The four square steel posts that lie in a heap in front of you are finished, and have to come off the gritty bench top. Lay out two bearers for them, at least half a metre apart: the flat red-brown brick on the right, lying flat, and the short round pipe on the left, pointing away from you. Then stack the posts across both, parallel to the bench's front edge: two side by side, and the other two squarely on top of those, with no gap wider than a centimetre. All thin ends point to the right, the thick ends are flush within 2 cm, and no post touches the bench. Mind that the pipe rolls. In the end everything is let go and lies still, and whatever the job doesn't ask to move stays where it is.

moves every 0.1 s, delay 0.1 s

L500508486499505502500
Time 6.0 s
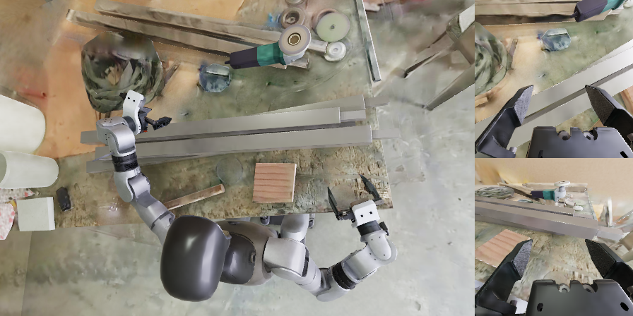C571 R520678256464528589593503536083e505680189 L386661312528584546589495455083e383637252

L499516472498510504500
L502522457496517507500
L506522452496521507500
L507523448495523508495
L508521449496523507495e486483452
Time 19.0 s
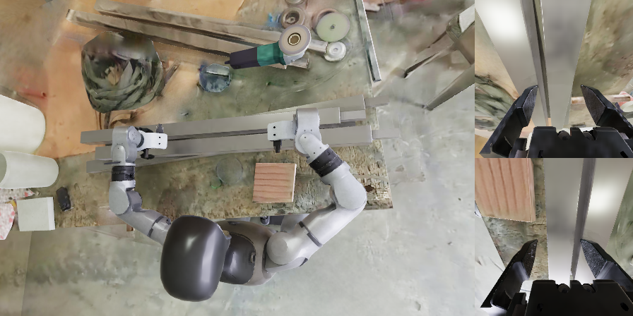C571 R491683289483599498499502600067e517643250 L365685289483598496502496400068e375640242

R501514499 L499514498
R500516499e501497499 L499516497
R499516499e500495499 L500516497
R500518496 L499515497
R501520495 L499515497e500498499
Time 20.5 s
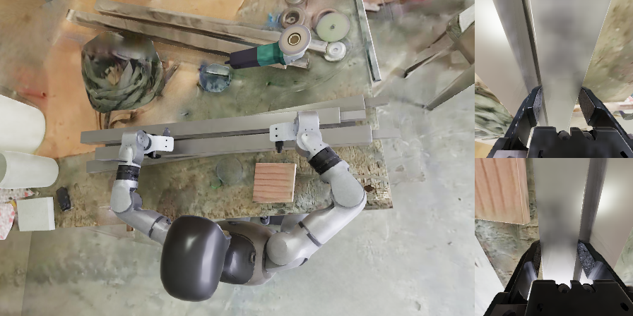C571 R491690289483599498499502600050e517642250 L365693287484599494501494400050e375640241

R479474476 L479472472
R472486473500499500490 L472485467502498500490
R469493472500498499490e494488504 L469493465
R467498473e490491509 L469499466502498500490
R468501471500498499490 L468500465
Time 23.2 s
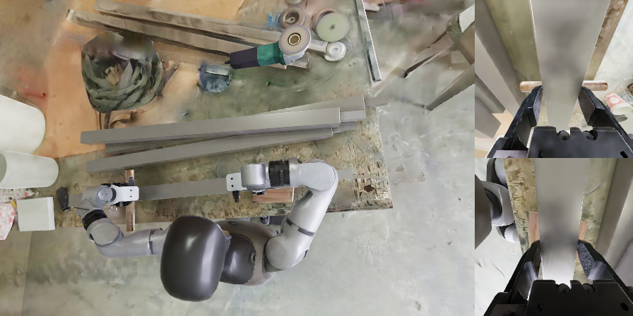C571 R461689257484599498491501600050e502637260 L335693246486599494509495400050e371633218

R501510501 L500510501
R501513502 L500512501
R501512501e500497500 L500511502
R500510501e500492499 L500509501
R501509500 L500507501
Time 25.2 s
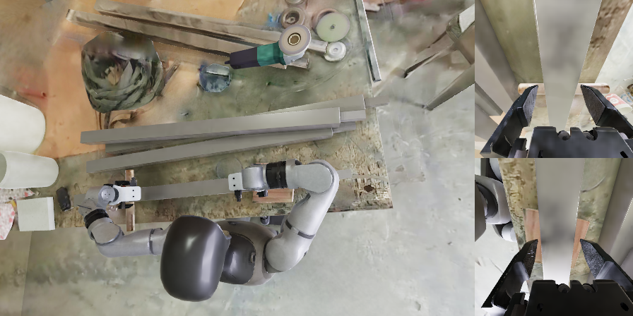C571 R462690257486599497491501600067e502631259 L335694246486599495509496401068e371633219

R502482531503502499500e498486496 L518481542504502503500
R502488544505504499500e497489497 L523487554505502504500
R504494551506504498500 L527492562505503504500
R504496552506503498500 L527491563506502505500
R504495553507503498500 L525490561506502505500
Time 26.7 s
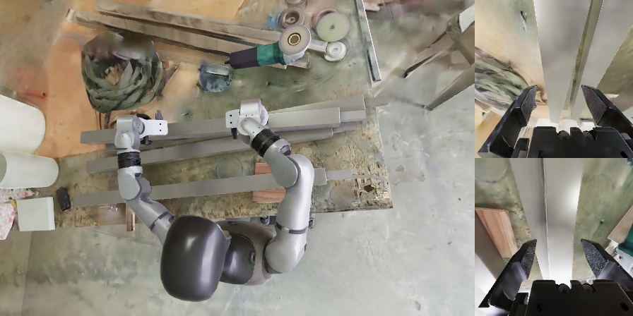C571 R464682303492599512500488599069e489629262 L359685303471595509502510400070e382640252

R501497502 L503494505
R501497502 L503495504
R501497502 L502497503
R500498501 L502499502
L501499501
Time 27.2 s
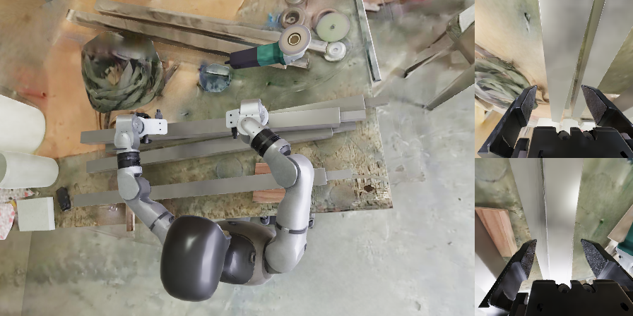C571 R464682303492599512500488599069e489629262 L360684304471595510501511401070e382640252

hold
hold
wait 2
R500511502 L500511501
R500522504 L499522502
R501530505 L499530504
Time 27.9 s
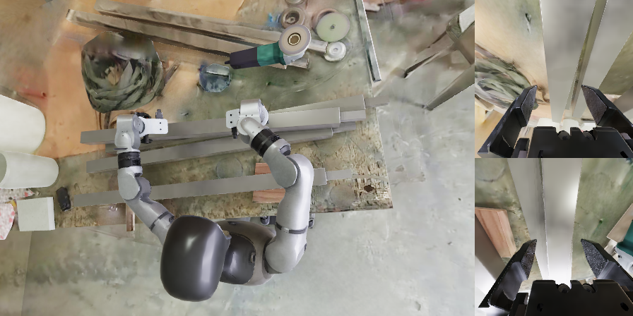C571 R464685304492599513500487599069e489630262 L360687305471595511501512401070e382641252

R501530506 L499530504
R501519505501500500493 L497519502500499500492
R501509503501500500493 L497509500500499500492
R501503501500500500460 L498504499500500500460
R501503499499500500460 L499503498499500500460
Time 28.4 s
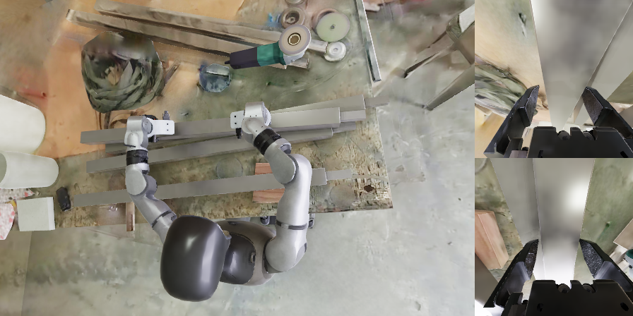C571 R464692306492599514500486599052e488635263 L360694305470595509501510401053e384645254

R501503499499500500460 L499502501501501499460
R501504498499500500460 L499502501501500499460
R501503499499500500460 L499502501501500500460
R500489493 L499488495
R500474488 L498474489
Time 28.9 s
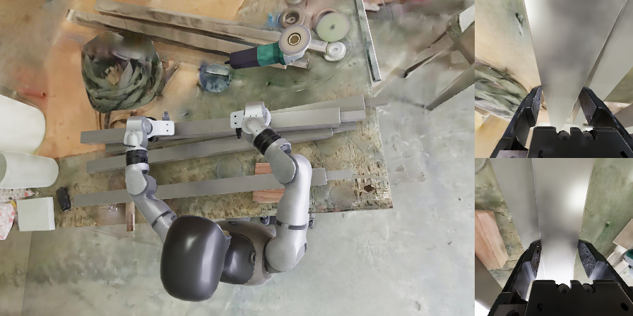C571 R464691306492599514500486599053e488635263 L360694305471595510501510401053e383644253

R494470477497499499490 L495469476498499500490
R488470473498498500490 L489469467498497500490
R485482468496497500490 L486481459497496500490
R484491466495497500490 L487491456496497499490
R483496466495497499490 L486497456496496499490
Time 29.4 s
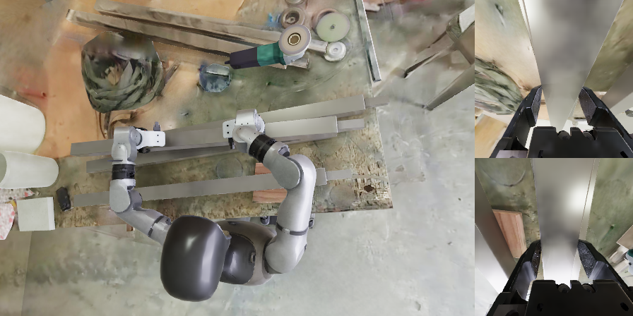C571 R460683294493599507497493600052e490628261 L356686291472596504503505400053e375639242

R483497465495498499490e498500500 L486498456495496499490
R483498465495498499490e497504502 L485500456496496500490
R483500466496497500490 L485502455496496500490
R488509466498498500490 L490511459498497500490
R493518465 L494520462498498500490
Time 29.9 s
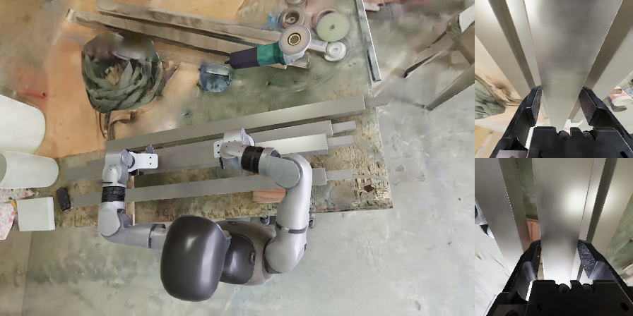C571 R454685279494600498492501600052e489629262 L350688271473596494508496400052e371635227

R497512477 L498515476
R498501490 L499505490
R497494500 L498497500
R496495500e500493499 L497495499
R496495499 L497495498
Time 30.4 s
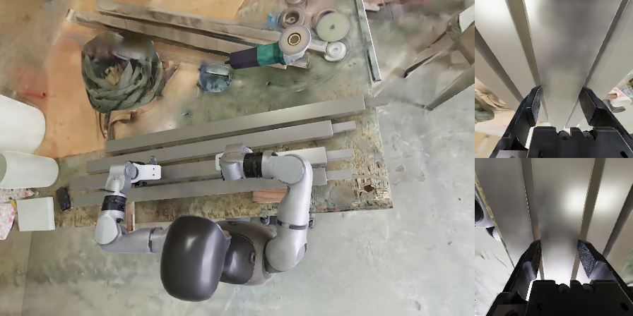C571 R453690272496600497492502600052e489635263 L350694264474596494508495400052e371633221

R497495501 L496495498
R497497500 L497496499
R498497501 L498497501
R499498501 L498498500
R499498500
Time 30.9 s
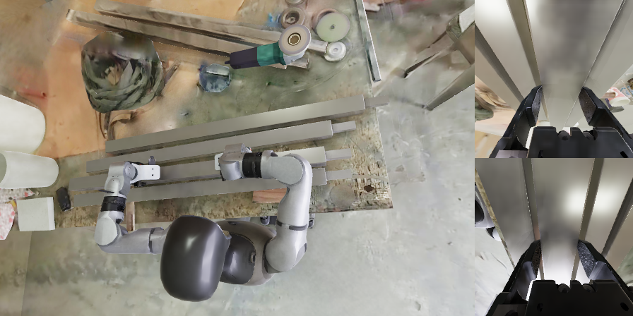C571 R453689272495600498492502600052e489633263 L349693263474596493509496400052e371633221

hold
hold
hold
hold
R500505502502499501490 L499505501503500500490
R500510504505499501490 L499510503506500501490
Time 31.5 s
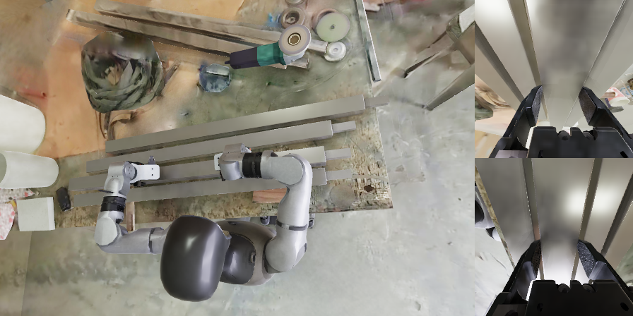C571 R453689272494600498492501600052e489633263 L349693263473596494509496401052e371633221

R500513503506500500490 L500513503506500501490
R502512501505500499490 L501513502505500500490
R502510499503500499490e499500500 L501510500503500500490
R502508499e499495499 L502508500
R502508498 L501506499
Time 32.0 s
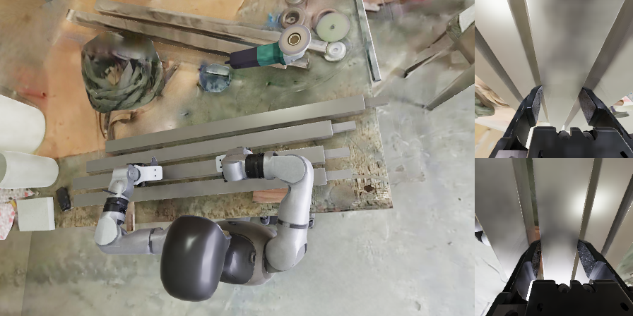C571 R452693273493600505491494599052e489636263 L349697264472596500510503401052e371633220

R501508499 L501506500
R502507499 L501506501
R502507499 L501506501
R502506499499500499514e499496499 L502505501500501499514
R502505499499500499508e499496499 L502505501500501499508
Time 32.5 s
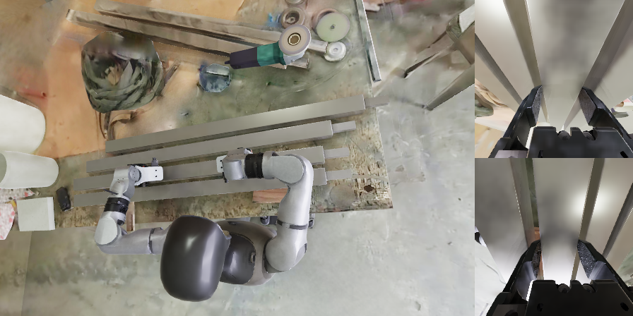C571 R452694273492600506491494599052e489635263 L349698264472596500510503401052e371633220

R503506498499501499505 L502505500500501499505
R505506497498501498500 L505506498
R505505497 L505506498
R503504498 L505505499
R502492498 L503493498
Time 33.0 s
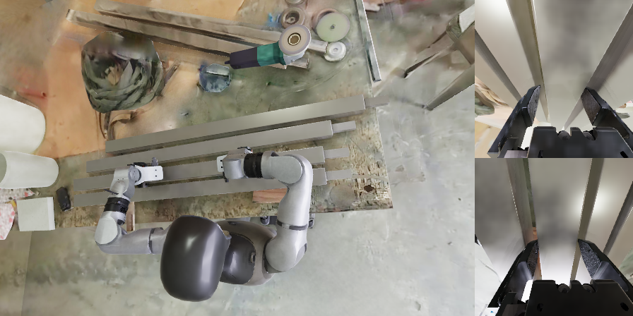C571 R452695273493600506491493599059e489633263 L348698264472596501510504401059e371633220

R501480497 L502480498
R501472499 L501472500
R499471500 L501472502
R498481513500500500483 L499481515500500500483
R497490525500500500483 L497488526500500501483
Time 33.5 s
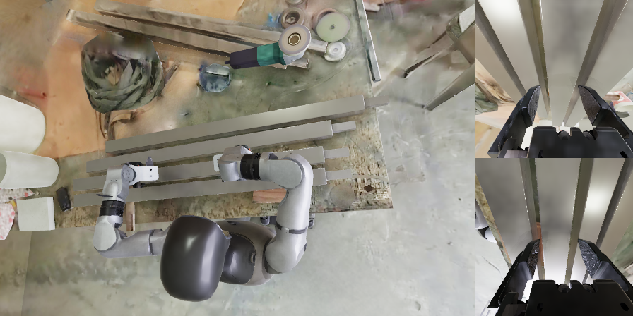C571 R453686273494600504491495599055e489628261 L349690264473596501510503401055e371632219

R497499536500500500474 L496497534499500501474
R498503537499500500481 L494500532498499501482
R499511527498500499476 L494509520497498500477
R501518516498500499484 L494515508497498500485
R502520504497500499493 L496516498497498500492
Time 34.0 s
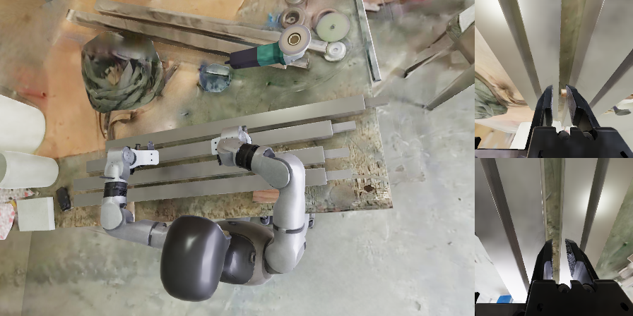C571 R451689284493600500491500600011e485628262 L348693276473596496509499400012e371637231

R503516499498500499500 L498515494497499500500
R502508495 L500508492
R501504493 L501504492
R501501490 L502501492
R500500491 L502500491
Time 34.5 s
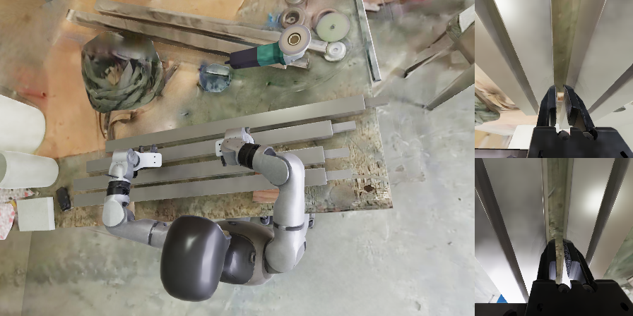C571 R452693283495600498491502600011e485632263 L348696273472596493509496401011e371638231

R500499490 L502500491
R500500487 L502501489
R500500486 L502501487
R500501485496500500500 L502502485497499499500
R500502485495500500500 L502503485496499499500
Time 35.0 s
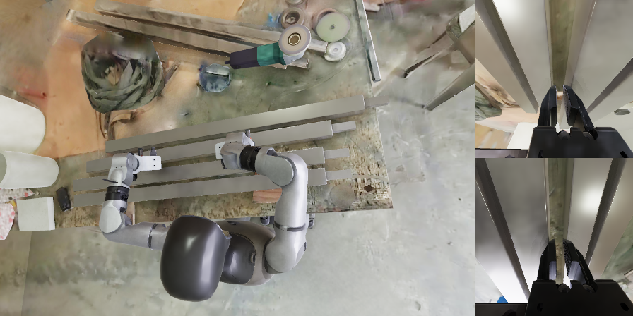C571 R452692282494600503492496600010e486631262 L348695272472596499509501400009e371636228

R500503485495500500500 L502504486495499499500
R500504486495499500500 L502505487494499499500
R500504486494499500500 L501505487494499499500
R500504487494499499500 L501505487494499499500
R500505487493499499500 L501505488494499499500
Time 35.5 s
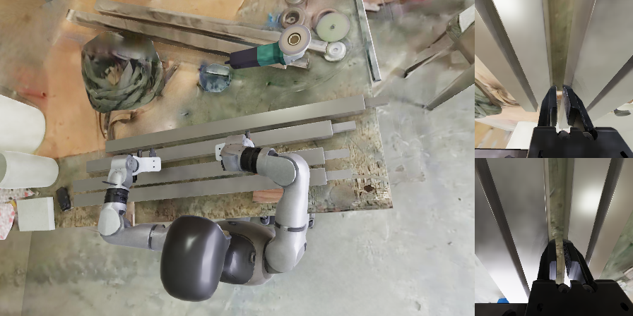C571 R452692281493600505493494600010e487631262 L348695272471596500509503400009e371636226

R500505487493499499500 L500505488494499499500
R500505487494499499500 L500505488494499499500
R501504488494499499500 L501505488494499499500
R500504488494499499500 L501505488494499499500
R500505488494499500500 L501505488494499499500
R500504488494499499500 L501505488494499499500
R500504488494499499500 L501505488494499499500
R500504488494499499500 L501505488494499499500
R500504488494499499500 L501505488494499499500
R500504488494499499500 L501505488494499499500
R500504488494499499500 L501505488494499499500
R500504488494499499500 L501505488494499499500
R501505486494499499500 L501505485494499499500
R501505483494499499500 L501506483494499499500
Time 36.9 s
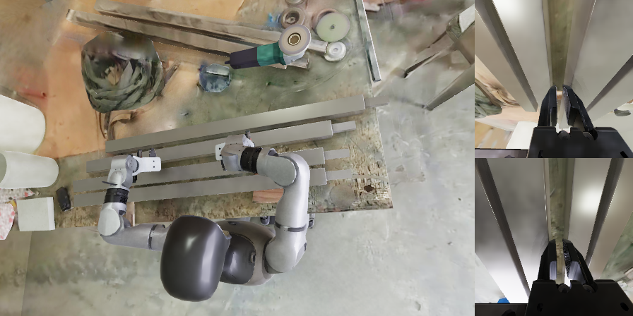C571 R452692281493600505493495600010e487631262 L348695272471596500509503400009e371635226

R500505480494499499500 L501506481494499499500
R501506479493499499500 L502506480494498499500
R501507479493499499500 L502506481494499499500
R501508478492499499500 L502507481493499499500
R502508480492499499500 L501507482492498499500
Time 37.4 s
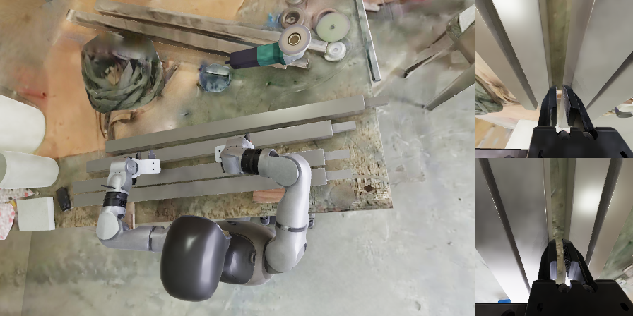C571 R452691280493599507494492599009e488631262 L348694270471596503509506401009e371634224

R502508481491499499500 L501508483492498499500
R502508482491499499500 L501508483492498499500
R502508482491499498500 L501508483492498499500
R502508482491499498500 L501508483492499498500
R502508482491499498500 L501508483492499498500
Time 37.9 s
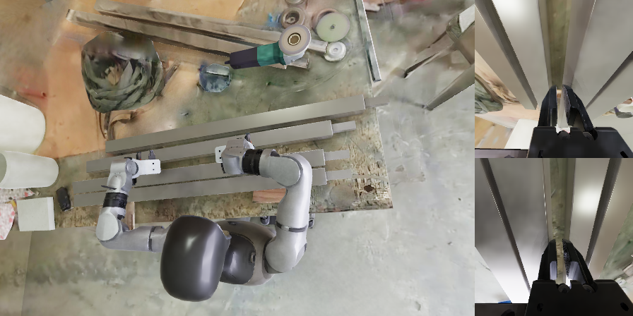C571 R452691280492599508494491599009e489631262 L348694270471596503509506401009e371634223

R502508482491499498500 L501508484492499498500
R502508482491499498500 L502508484491499498500
R502509482491498498500 L502508484491499498500
R502509482491498498500 L503509484491499498500
R502508482491499498500 L503509484492499498500
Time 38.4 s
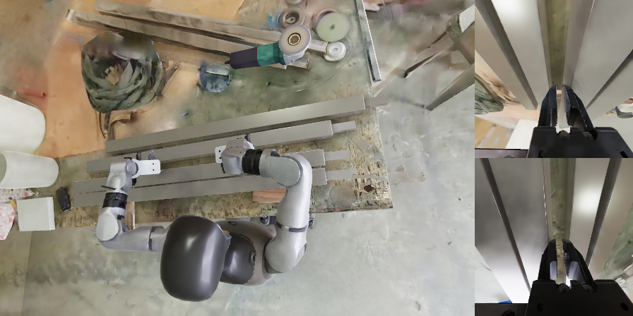C571 R452691280492599508494491599009e489631262 L348694270471596503508506401009e371634224

R502509482491499498500 L503508484492499498500
R502508482491499498500 L502508484492498499500
R502508482491499498500 L501508484492498499500
R501508490491498498500 L500507491492498499500
R500507498491498498500 L499506499492499499500
R500504506492498498500 L500504506492499498500
R500501512495499499500 L498500508493499499500
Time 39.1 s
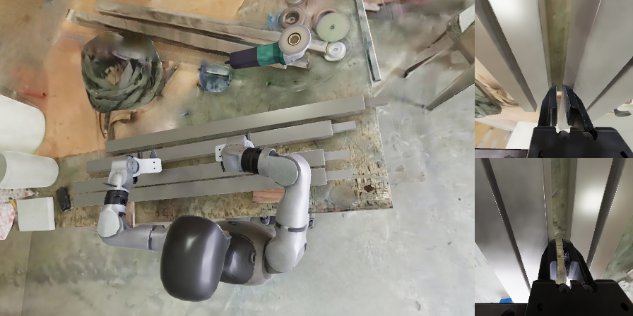C571 R452691280493600503494497600009e488630262 L348695271472596499509502400009e371635226

R500489513495499499500 L498487509493499499500
R499477512494499499500 L497475510493499500500
R500479505492500499520 L498477502491500502520
R502487501491500498520 L501486492488500503520
R503494493490501498528 L502495485486500502528
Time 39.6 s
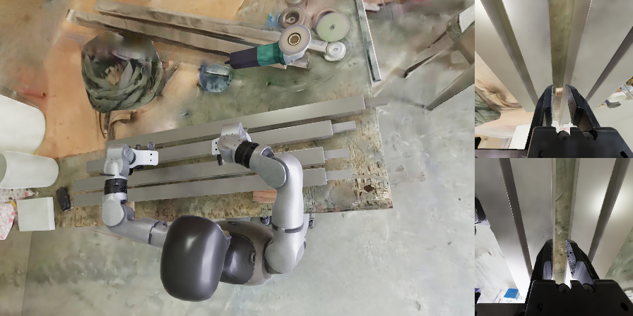C571 R451687280494598483492516598028e483628262 L349690272472595483509485401028e372638233

R503497491490500498519 L502498484486500500519
R503501490491501499527 L502502483487500499526
R503504489492501499519 L501505482488500499518
R503508489494501499525 L502508483491500499525
R502510488495500499517 L503511483492500499517
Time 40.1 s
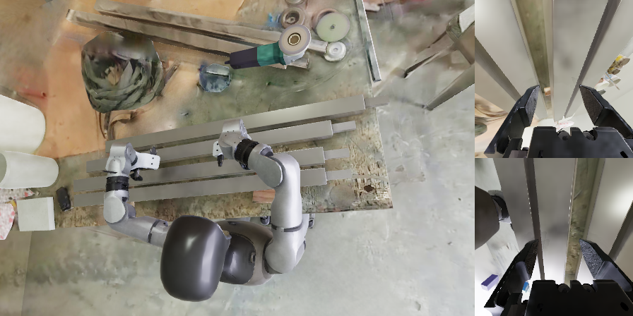C571 R452687274496595469492531595067e482630262 L349691266472590468509469405067e372638235

R502510492498500499510 L503511487496500499510
R501509496 L502510491
R501505497 L501505493
R500501496 L502502493
R500498494 L502500491
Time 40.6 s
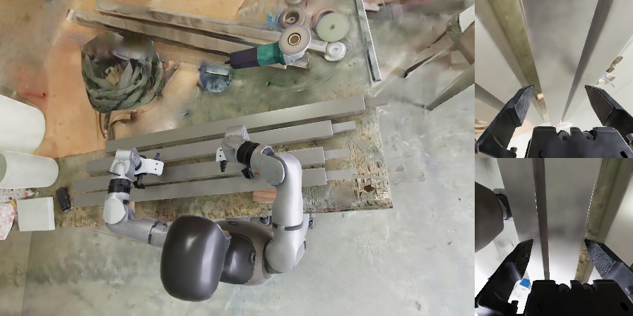C571 R453692269498593465492535593081e483632263 L349694260472589463509464407081e371638232

R501497493 L502499490
R500496490 L502499489
R500496489 L502498488
R500496488 L502498487
R500496488 L502498487496500500500
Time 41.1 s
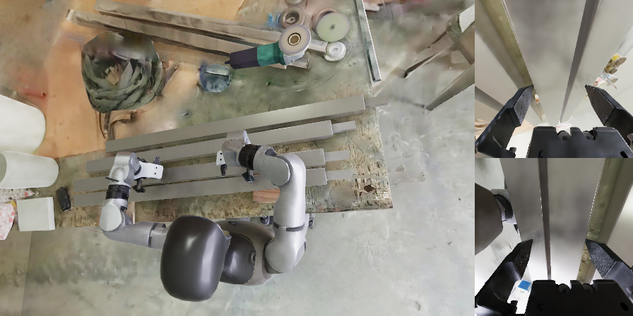C571 R453691268496595468493532595082e485631262 L350694258472590466508467406083e371636229

R499497491 L501499490496500500500
R499497494 L501500491496499500500
R499497495 L501500493497499500500
R499497495 L500500493497499500500
R499497495 L500500493497500500500
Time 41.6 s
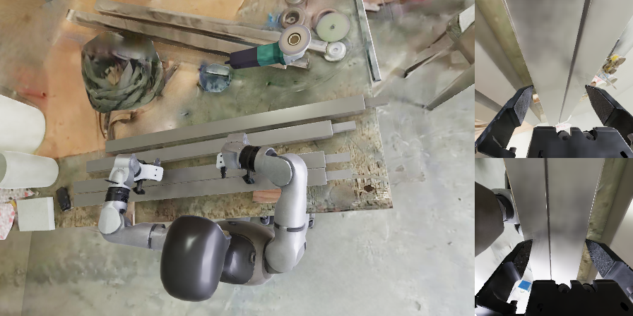C571 R454691266497595469493531595082e486630262 L350694257472590466509467406083e371636227

R499497496 L500500493496500500500
R498498496 L500500494497499500500
R499498497 L500500497
R499498498 L500500497
R499498498 L499500497
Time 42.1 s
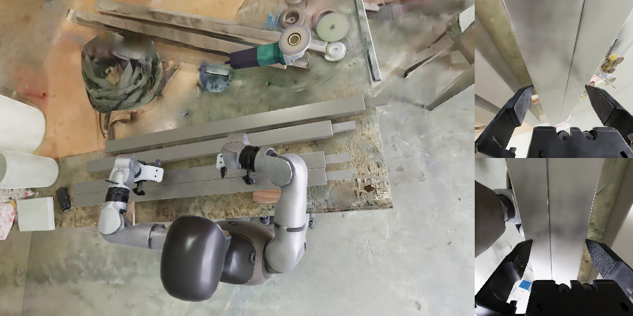C571 R454691266497595468494532595083e486630262 L350694256472589465508466406083e371636227

R499499498 L499500498
R499499499 L499500498
L499499498
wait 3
R499492506505500501495 L499492505504500500495
R498484512510500501495 L498484511510500501495
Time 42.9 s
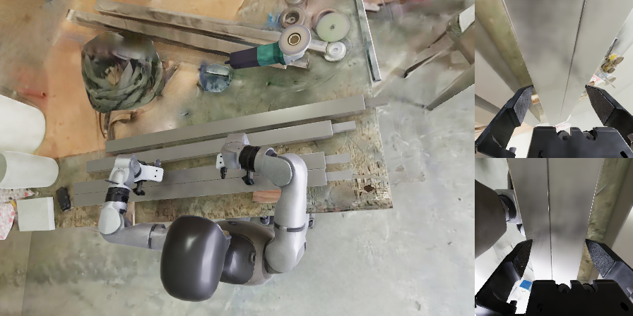C571 R454690265497594467494532594082e487629262 L350694256472589465508466406082e371635227

R504481524515500503491 L496480522514499501492
R512484535517501506493 L495481532517500501494
R526493550518502510493 L493489545518501501495
R535501557517501512500 L492495553518502501500
R540512558515501512500 L490504554516502501500
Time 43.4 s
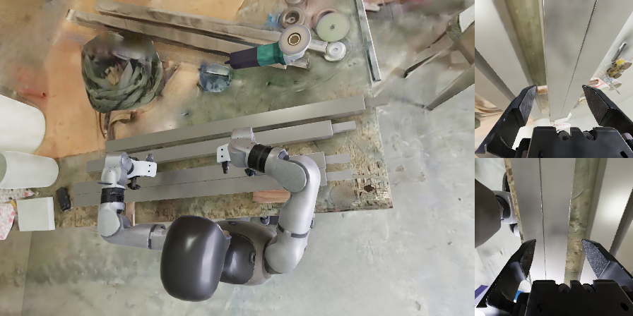C571 R459683275483596479491520598070e495627259 L348689265472593476511478403072e372636230

R540519557514501511500 L488509550516501501500
R537528553514501510500 L489518546515500500500
R535533550514501509500 L490523541514500500500
R524522535511501505500 L493515529511500500500
R515508523509502500500e504512499 L496503519509500500500
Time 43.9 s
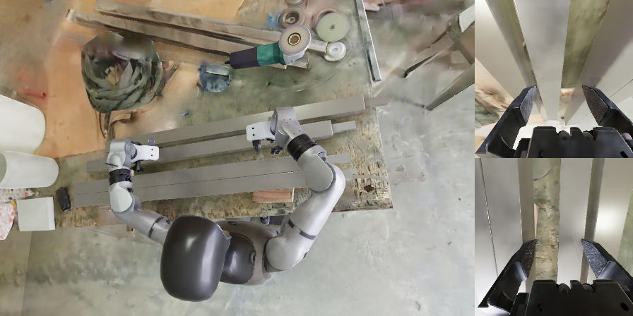C571 R471694291466593487489509599070e506636258 L344697279471595486511489401072e374641241

R507501513507501498500 L499496513507501500500
R506501512506502498500 L502497513506502500500
R505501511506502498500 L503497513506502499500
R506502510505502498500 L503497513506502499500
R505502507504502498500 L503497511505501499500
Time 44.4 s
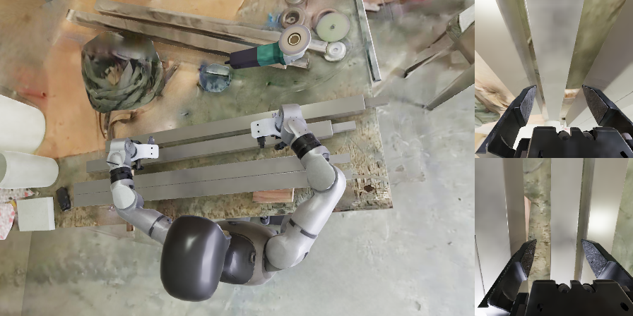C571 R473694293466593491489506599070e506639258 L343697280471595489511492401072e375643243

R504502504502501499500 L502498507504501500500
R503501502 L501499504
R502501501 L501499502
hold
hold
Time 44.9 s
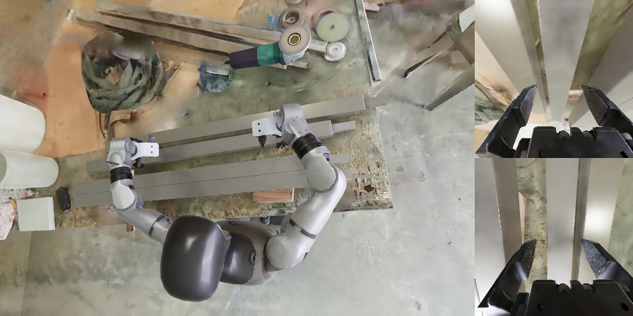C571 R474695295467594493490503599070e506639258 L343697283471595493510496401072e375642243

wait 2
R499503499 L499503499
R499505499 L499506499
R499510499 L499511499
R499513498 L500514499
R498515498 L500516499
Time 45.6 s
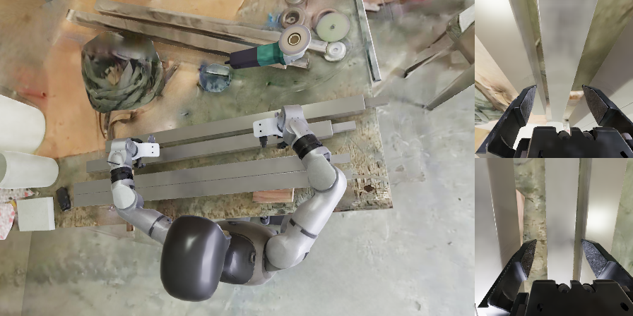C571 R474697295467594494490503599070e507641258 L343699283471595494510496401072e375643243

R499515499 L500516497
R499515499 L499516497
R499515499 L500515497
R499510502500500499485 L500511500499500500490
R499506505500500499485 L499506503499499500490
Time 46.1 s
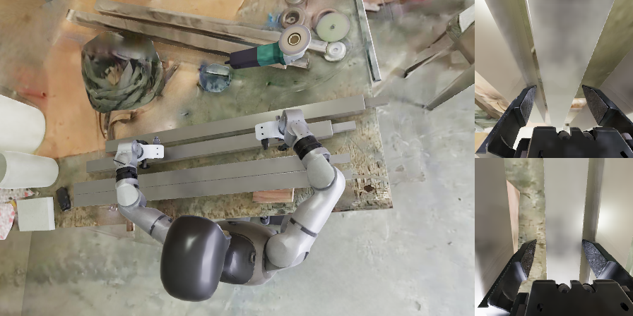C571 R474704294466594494490503599067e506644258 L343705283471596494510496401070e375646244

R499503504500500500460 L499504502499500500460
R499502501500499500460 L497502499499499500460
R500501499499499500460 L498501501501500500460
R500501499499499500460 L498500501501500500460
R500501498499499500460 L498501501501500501460
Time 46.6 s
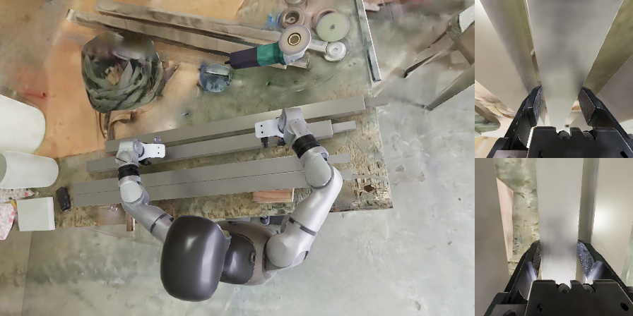C571 R474704296466594495491502600050e505645259 L344706283472596491511494401050e376647245

R500487497500500500490 L498486500
R500472497 L498471499502500501490
R498457495502500500490 L498458498504500500490
R494450496504500500490 L494451497505500501490
R492451492504500500490 L492453496506500501490
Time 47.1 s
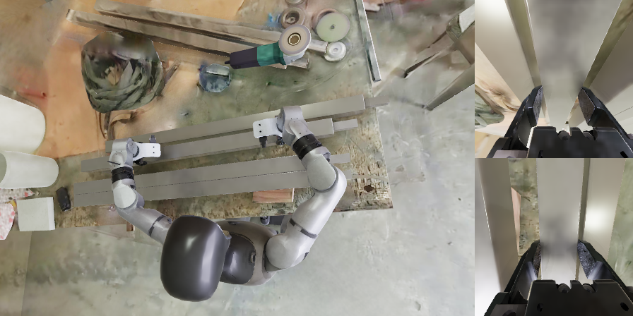C571 R474695295467594497490500600050e507639258 L344697282473596494510497401050e375643242

R490452490505500500490e507479490 L490454494506500501490
R489455483505500500490e509481489 L489458488506500500490
R488457478505501500490 L489460483506500500490
R490469468502500500490 L490472471504500499490
R491483458498500500490 L492484461500500499490
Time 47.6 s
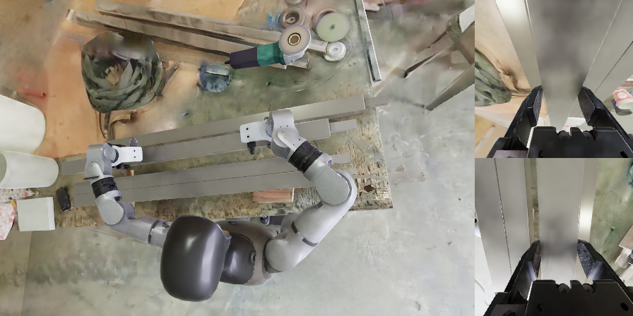C571 R469675288467594505491492599050e511629252 L339678276473596502510505401050e372635232

R494495452495500500490 L495495455497500497490
R496499450494501499490 L497499456496501495490
R498502451493501499490 L499502456496501491490
R500503453493501499490 L501502457496501487490
R502505456495500499490e510505492 L503504460499501485490
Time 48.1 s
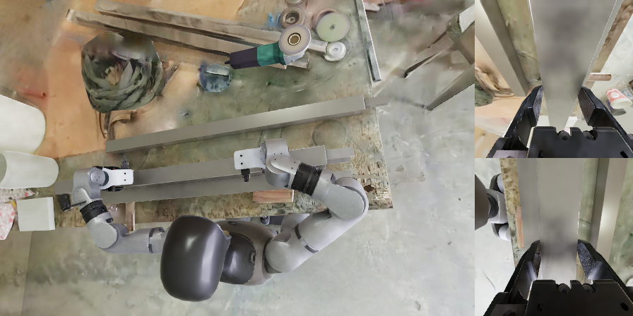C571 R468675269468595498491499600050e515627248 L338678257481598496510497400050e371633220

R503507458e510507492 L503506461500500484490
R502505473 L502504473501500490490
R502501487 L501500488501500495490
R501500497 L500498497
R502500497
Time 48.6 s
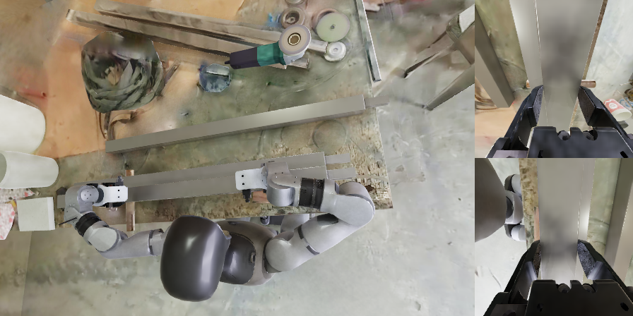C571 R468677258468595496491501600050e518628245 L338680246496600495509496401050e371633217

R502500497
R502500497
R501500498
R501500498
hold
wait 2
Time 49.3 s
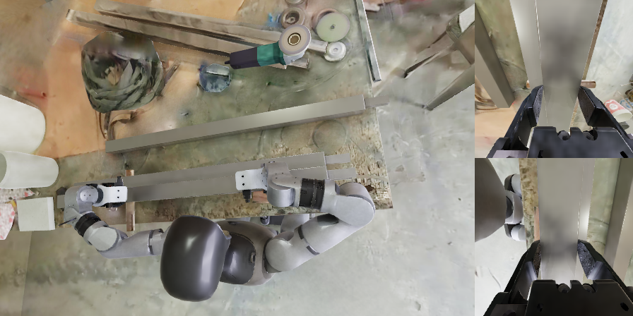C571 R468676257468595496491501600050e518628245 L339680246497600495509496401050e371633217

hold
R501505500 L500505500
R502511500 L501510501
R502513500 L501512501
R501512500 L500511501
R501509500 L499508500
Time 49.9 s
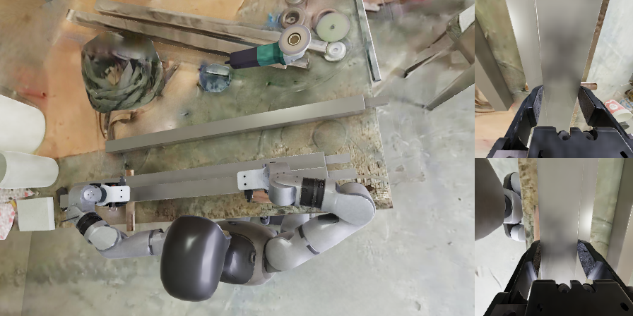C571 R469679257468595496491502600050e519630245 L339683246497600495509495401050e371633217

R500508499 L499507499
R500507499 L499505500
R501506499 L499505500
R501505499 L500505500
R501504499 L500506500
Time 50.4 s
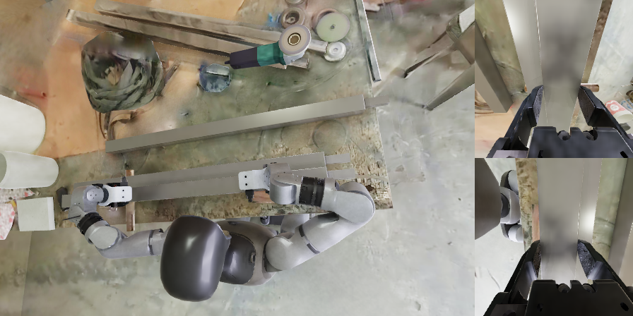C571 R468682257468595496491501600050e519631246 L339685246497600496509496400050e371633217

R501504499499500500514 L500506500499500500514
R501504499499500500514 L500505500499500500514
R501504499499500500511 L501504500498500500511
R500502501 L501502497
L501502497
